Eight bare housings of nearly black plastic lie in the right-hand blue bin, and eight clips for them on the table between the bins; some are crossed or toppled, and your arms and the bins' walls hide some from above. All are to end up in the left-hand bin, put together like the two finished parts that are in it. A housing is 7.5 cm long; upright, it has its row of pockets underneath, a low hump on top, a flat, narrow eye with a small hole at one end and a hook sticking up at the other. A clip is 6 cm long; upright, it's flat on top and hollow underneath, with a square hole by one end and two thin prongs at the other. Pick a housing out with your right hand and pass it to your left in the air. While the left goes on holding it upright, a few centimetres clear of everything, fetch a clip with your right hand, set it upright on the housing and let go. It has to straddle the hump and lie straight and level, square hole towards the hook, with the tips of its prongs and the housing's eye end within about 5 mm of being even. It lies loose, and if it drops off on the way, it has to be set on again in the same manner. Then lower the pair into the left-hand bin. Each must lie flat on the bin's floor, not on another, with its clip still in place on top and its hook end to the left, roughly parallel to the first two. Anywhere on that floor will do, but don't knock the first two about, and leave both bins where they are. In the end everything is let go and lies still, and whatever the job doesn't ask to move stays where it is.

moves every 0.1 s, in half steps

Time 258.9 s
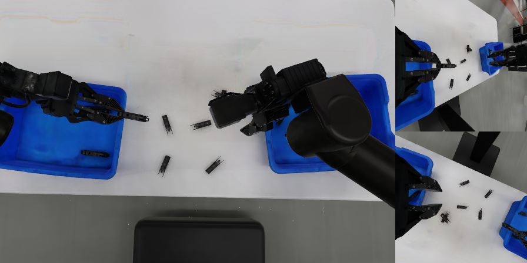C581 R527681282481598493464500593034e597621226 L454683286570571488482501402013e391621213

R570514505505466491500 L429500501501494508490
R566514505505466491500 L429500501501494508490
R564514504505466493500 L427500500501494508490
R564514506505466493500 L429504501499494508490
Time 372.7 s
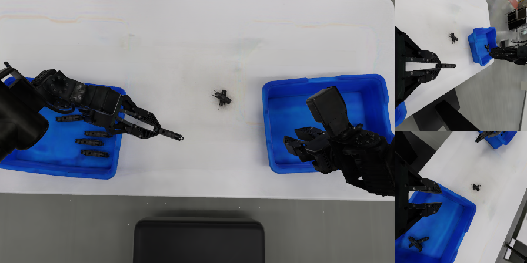C581 R558680272479593530586503551025e625585206 L474683277569569478469500405013e392614220

R533512494502516498500 L453496504500492502490e479500475
R533512496502516498500 L453496502500494500490
R541514497504522499500 L441496502502492502490
R551518495504524499500 L423496506501488504490
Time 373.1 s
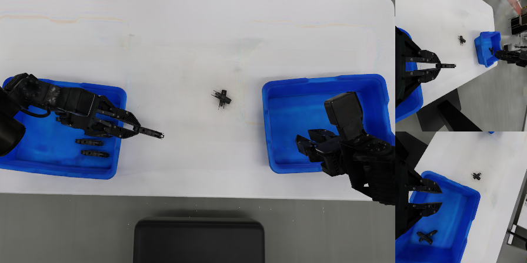C581 R565682273485593535592500540025e627586201 L464683278569570481474500403013e388613215

R533514494502516500500 L453494504500494502490
R535512497504516499500 L453496504500494502490
R543514498504522497500 L441496504502492502490
R551518495504524497500 L423496506501488504490
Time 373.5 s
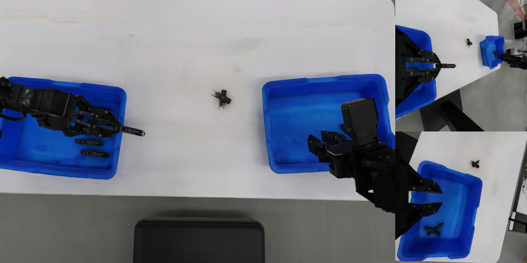C581 R573684273491591540596498527025e629588195 L452683278568572486479500402013e384610211

R533512494502516498500 L449496503500492502490
R535512495502516498500 L451502504500492502490
R543514498504522497500 L441506504502492502490
R553518495504526497500 L425508506501490504490
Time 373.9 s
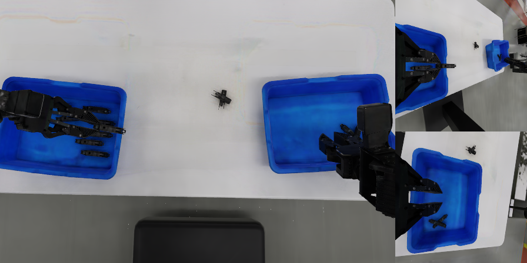C581 R582687273500590544599495511025e630588190 L438684279567574491486500401013e381608207

R533514494502516498500 L451504504500492502490
R535514495501516496500 L453510504500492502490
R545514498503520496500 L443518505500492502490
R551518497504524497500 L427522504500490502490
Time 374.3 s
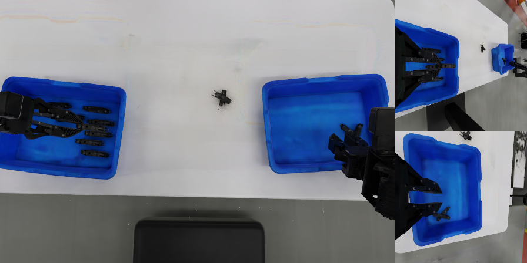C581 R590690273508589546600493497025e631589188 L427687280566575494491500400013e380607206

R537514495503518496500 L451514504500492502490
R535514495501516496500 L453516504500492502490
R545514498503522496500 L443520505502492502490
R549516496503522496500 L435522503499490504490
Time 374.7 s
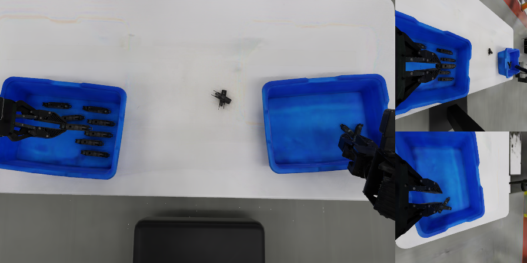C581 R598692273517587546598490483025e631590187 L415691280565576498497500400013e380609206

R537514493501516496500 L453516504500492502490
R529516496501514496500 L469518506e512522504
R521518497500512498500 L477522503500496500490
R517520496500508498500 L481522504
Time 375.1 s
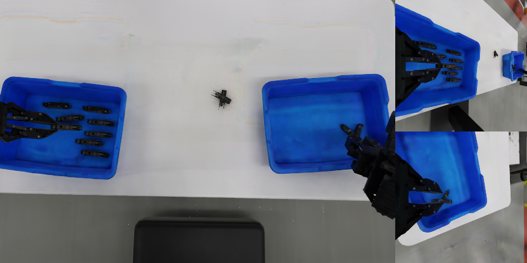C581 R604695273523586545596488474025e631591187 L409695281564577500500500400013e382612207

R514516498500506498500 L481516504
R512514498 L488514502500498502490
R510510497500504500500 L490510503
R510510497500506498500 L490510501
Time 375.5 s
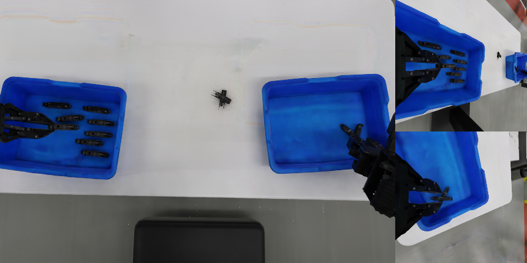C581 R606697273525586545595487471025e630591188 L406697281563578501502500400013e384614208

R508510499 L490510501
R506510497500504500500 L492510501500498500490
R506506499 L494508503
R503504496 L498504502
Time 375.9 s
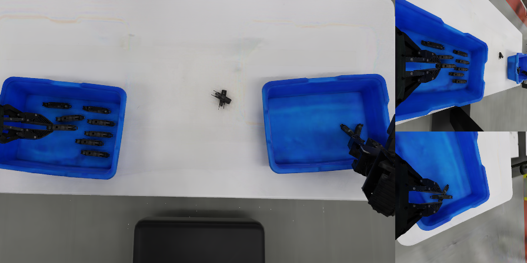C581 R607698273527586544594487468025e630592189 L404699281563578501503500400013e385615209

R502502498
hold
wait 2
R502516498496500497500 L500512502
R503528496494500497500 L498524500
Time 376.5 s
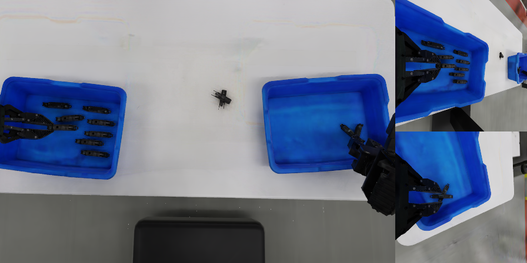C581 R608700273527586543594486469025e630592190 L405701281563577501502500400013e386617210

R498528498494498497500 L498526500
R498524498 L494522499
R498520500 L496520499
R500516498 L498514502
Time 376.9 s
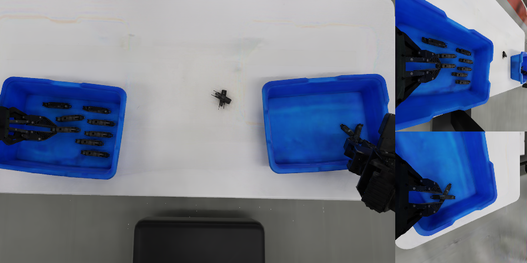C581 R608705272528587542594484469025e629594193 L404706280563578501502500400013e390620213

R500512500 L499510504502500500509
R498512502 L499508504
R498508502 L500506502499498504500
L498502502499498510500
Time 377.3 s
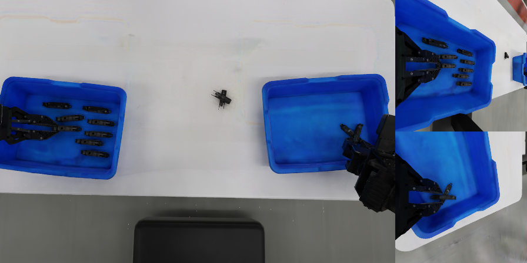C581 R608707272528587541594484469025e629595194 L404707281561579502503500400014e391620213

R498500502500500500476 L498500498500502516500
R498500502500500500476 L504502497500502518500
R500500500500500500484 L506502497499502524500
R500500500500500500487 L506502497498502530500
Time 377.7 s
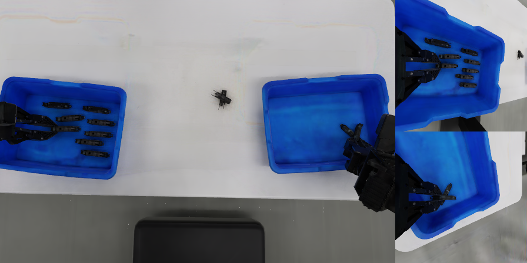C581 R608707272528587542594484470014e629595194 L403708281547588502504500400014e383613207

R500500500500500500487 L508498499500504532500
R500500500500500500487 L508498499500504530500
L508500499500502530500
L506500499500500530500
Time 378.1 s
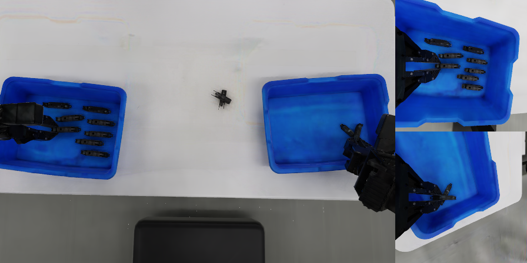C581 R608707272528587542594484470014e629595194 L403709281525597501503500400014e380608205

L508500499499502526500
L508500501499502522500
L508500501500500516500
L506500499500500512500
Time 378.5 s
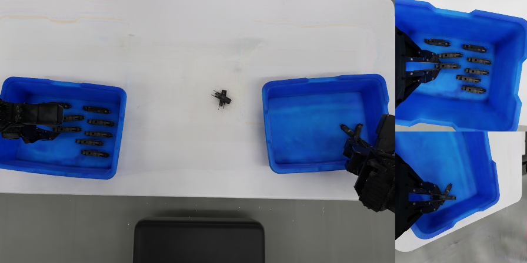C581 R608707272528587542594484470014e629595194 L403709281511599501503501400014e380608205

L502500498499502506514
hold
hold
L500500502500500500493
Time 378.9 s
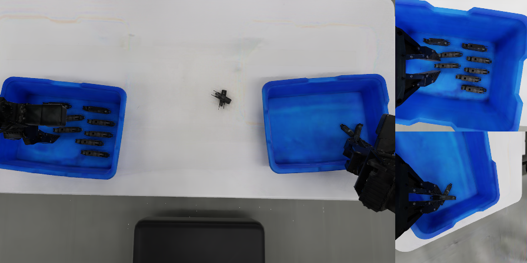C581 R608707272528587542594484470014e629595194 L403709281509600500502500400026e380608206

L500500502500500500490
L500500500500500500492
hold
hold
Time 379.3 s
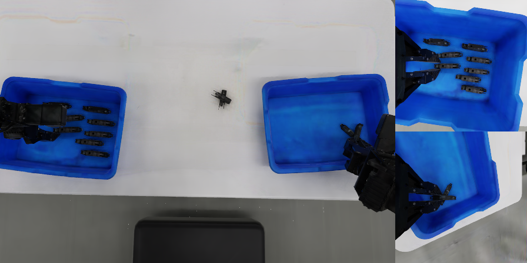C581 R608707272528587542594484470014e629595194 L403709281509600500502500400018e380608206

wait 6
R496476499 L500490500
R490454499500498500490 L500480502
R463452507502486500490 L500474502
R438464508502478500490 L500472502
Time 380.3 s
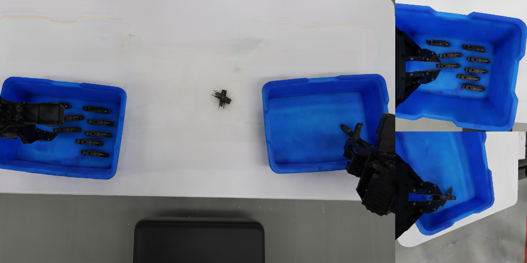C581 R603701272526587543596484475014e629593192 L403705281509600500502500400017e379606205

R439476504502480502490 L500474502
R437478504502478502490 L500472502
R431478503500476500490 L500468502
R423478504500474500490 L500464502
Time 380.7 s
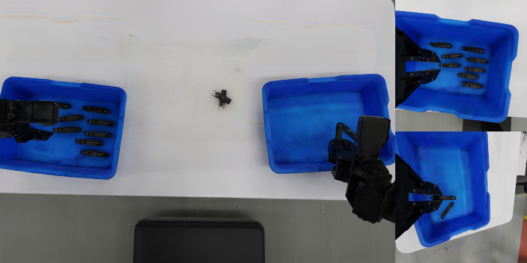C581 R590697271518587546598484491014e629592193 L403700280509600500502500400017e378604204

R423478506502474502490 L528470504501504492514
R425478502502474502490 L552476505500510484514
R425478502502474500490 L562480502499514480511
R423478504502474500490 L560480504501512480500
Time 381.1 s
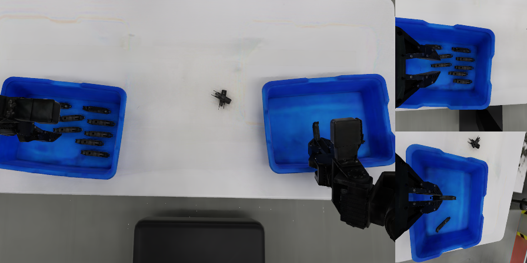C581 R575694271509587548598485509014e628592198 L413695281520598499495500400031e378603204

R423478504500474500490e491510523 L560480504500512482500
R427478502500474500490e489512523 L560480504498512482500
R425480500500474502490 L562480504496512481500
R423482500500474502490 L560480506498512482500
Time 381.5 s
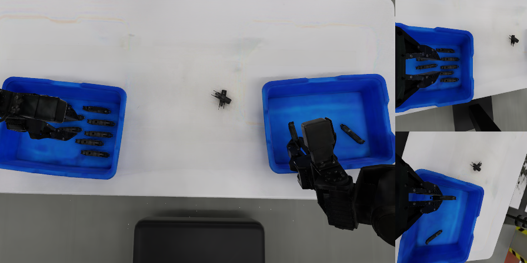C581 R563691271502587549596485524014e626594202 L423691281530595495487499401031e379604206

R423480502502474502490 L560480506499512480500
R423482502502474500490 L558480504497512479500
R425484502502474500490 L560480504496512481500
R425484502502474500490 L560480504496512481500
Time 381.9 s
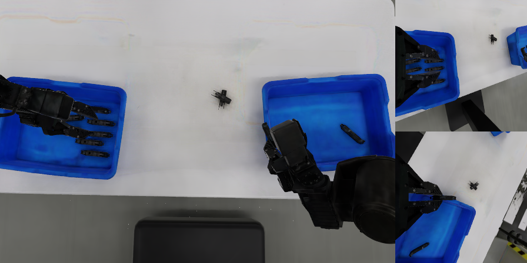C581 R547688270492587548590485541014e622594210 L436688281543590490478500402031e382607210

R427486502500474500490 L560480504496512481500e521528521
R425488502500474500490 L560480506496512481500e525530522
R429488505502474500490e471514538 L560484502494512481500
R427488502502474502490e469514536 L558484502494512481500
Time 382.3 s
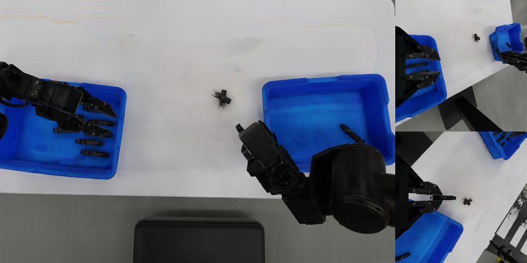C581 R531686270482587545579485559014e615596220 L449683281554582481468500405031e387612215

R425490500500476502490 L560482504494512481500
R427490500500476500490 L560480504494512483500
R427486502500474500490 L560478504492512483500
R427486504500474500490 L560478504492512481500
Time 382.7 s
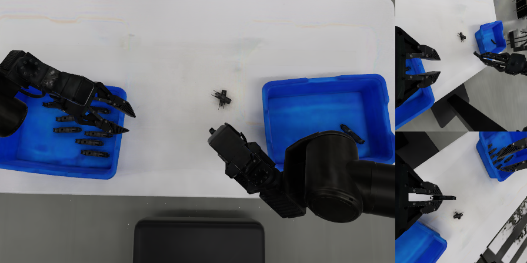C581 R516685269474588540568487573014e607596228 L462679281562573472459500409031e394616221

R429486507502476500490 L558480506494512483500
R429488505502474500490e453508534 L558480506492512483500
R431488501502474500490e453508532 L558478506492510483500
R435490501500480500490 L552484505492508485500
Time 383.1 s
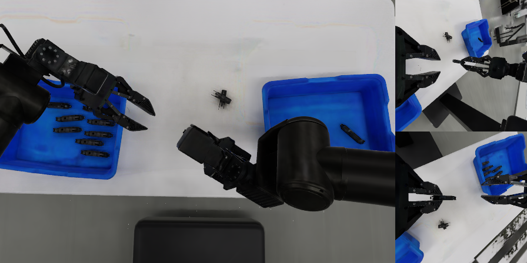C581 R502683269467588535554487583014e598597235 L473676281567564462451500413031e403620227

R456492500500486500490 L534488504495506489500
R479492505502494500490 L527504497
R497496506 L521514493
R499498504 L522518487e500498502
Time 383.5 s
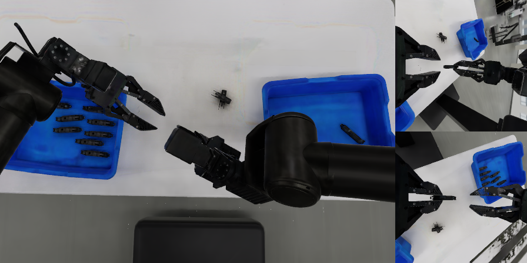C581 R498682269466588534550487585014e595596237 L479676281569561461450501413031e406621229

L518518486e499494504
L511512491
L511508493
L513508494
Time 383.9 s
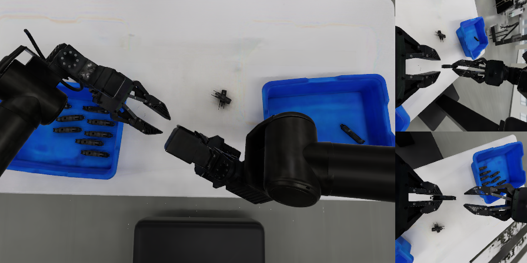C581 R498682269466588534550486585014e595596237 L481678279569561461450501414031e406621229

L513510492
L511512491
L509510493
L504506497
